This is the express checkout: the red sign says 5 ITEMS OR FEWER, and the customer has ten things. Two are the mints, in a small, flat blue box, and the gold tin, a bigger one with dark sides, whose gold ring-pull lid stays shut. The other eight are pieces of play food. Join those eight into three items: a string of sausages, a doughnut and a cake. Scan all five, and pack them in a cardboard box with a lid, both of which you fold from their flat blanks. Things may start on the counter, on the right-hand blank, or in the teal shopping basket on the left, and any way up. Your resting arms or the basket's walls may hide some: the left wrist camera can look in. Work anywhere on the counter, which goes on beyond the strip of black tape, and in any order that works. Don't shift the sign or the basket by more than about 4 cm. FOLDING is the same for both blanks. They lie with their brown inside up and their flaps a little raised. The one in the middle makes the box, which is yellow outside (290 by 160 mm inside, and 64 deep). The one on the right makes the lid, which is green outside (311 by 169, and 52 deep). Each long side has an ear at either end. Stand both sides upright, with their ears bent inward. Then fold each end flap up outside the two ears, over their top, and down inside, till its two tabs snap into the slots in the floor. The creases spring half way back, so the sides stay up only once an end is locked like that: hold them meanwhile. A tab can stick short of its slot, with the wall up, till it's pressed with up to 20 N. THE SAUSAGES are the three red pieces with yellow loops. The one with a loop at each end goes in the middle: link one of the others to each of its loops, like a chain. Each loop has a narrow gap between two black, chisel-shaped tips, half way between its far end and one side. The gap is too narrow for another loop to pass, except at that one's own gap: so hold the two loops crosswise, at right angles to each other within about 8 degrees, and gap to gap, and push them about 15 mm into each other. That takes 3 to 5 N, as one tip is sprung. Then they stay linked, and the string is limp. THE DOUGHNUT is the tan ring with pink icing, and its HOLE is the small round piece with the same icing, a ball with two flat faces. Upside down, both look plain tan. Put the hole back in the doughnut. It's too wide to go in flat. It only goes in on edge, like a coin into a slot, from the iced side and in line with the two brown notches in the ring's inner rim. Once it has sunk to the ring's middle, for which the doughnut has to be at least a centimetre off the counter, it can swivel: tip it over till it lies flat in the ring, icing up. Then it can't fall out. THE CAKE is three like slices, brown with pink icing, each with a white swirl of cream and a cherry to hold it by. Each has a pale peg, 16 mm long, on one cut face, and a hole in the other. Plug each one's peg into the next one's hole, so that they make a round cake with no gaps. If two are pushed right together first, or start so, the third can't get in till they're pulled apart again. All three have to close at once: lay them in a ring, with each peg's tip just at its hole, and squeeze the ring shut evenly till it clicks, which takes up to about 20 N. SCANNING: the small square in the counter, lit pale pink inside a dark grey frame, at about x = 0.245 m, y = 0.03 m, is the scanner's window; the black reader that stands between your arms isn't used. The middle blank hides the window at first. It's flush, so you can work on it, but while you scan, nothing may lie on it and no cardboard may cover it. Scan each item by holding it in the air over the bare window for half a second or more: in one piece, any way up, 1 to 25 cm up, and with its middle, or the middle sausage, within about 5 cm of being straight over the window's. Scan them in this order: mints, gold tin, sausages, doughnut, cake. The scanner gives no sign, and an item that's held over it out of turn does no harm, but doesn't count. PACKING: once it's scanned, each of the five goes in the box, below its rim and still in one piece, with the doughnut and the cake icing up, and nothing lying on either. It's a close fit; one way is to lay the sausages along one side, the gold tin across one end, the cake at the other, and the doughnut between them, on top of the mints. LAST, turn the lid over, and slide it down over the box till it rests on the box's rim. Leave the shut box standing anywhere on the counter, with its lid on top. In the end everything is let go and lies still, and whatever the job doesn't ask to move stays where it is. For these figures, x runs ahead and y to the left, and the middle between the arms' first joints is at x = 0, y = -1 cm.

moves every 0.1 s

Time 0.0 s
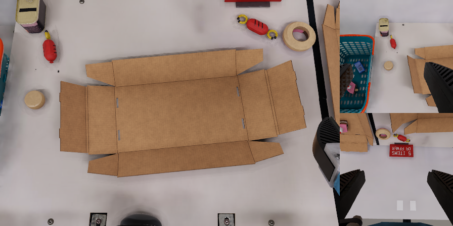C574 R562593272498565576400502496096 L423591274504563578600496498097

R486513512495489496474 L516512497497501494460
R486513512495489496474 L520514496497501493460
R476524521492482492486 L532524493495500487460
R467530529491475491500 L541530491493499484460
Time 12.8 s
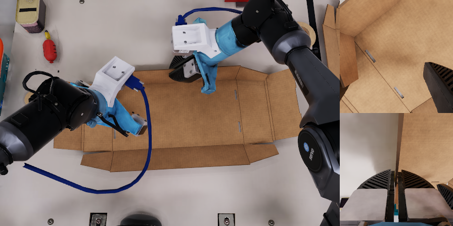C574 R500659319439579491510496401003 L471661296516596524584500445095

L500484500503500498500
L495472504504500498500
L491464505504501498500
L490459507504500498500
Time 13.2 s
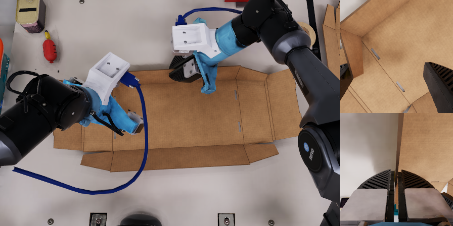C574 R500659319439579491510496401003 L469654297517595526584500445095

L492469490504498498500
L494479473503496498500
L495489460502494499500
L496495468501495500500
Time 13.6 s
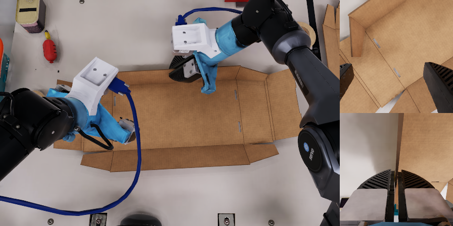C574 R500659319439579491510496401003 L467647289518594530586500449095

L496496468501495500500
L495494465502496500500
L495493459502495499500
L495495470502496500500
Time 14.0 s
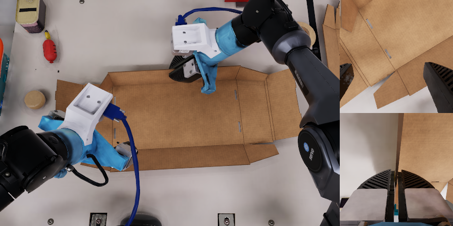C574 R500659319439579491510496401003 L466646278517593531588500453095

L489497471502496500500
L483498469502496500500
L478498464502496499500
L471500468501495500500
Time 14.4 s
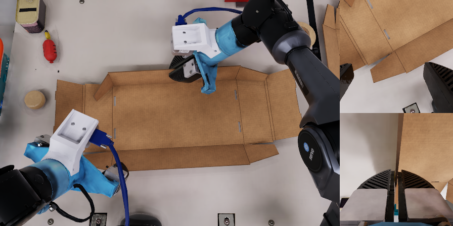C574 R500659319439579491510496401003 L461645267516593533590499457095

L466502474501494500500
L462504477501494501500
L472503484501496501500
L473511487501495501500
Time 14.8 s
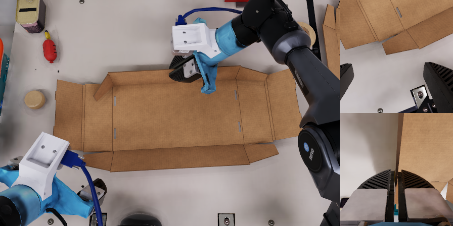C574 R500659319439579491510496401003 L451646259514593534592500462095

L473518487500493501500
L472522487500492501500
L483529494500495500500
L493535500500497500500
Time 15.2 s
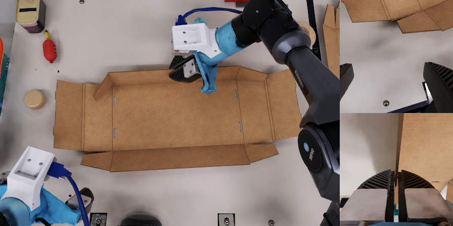C574 R500659319439579491510496401003 L444655255511594532595500468095

L500540505500499500500
L503528506
L502515506
L502504505
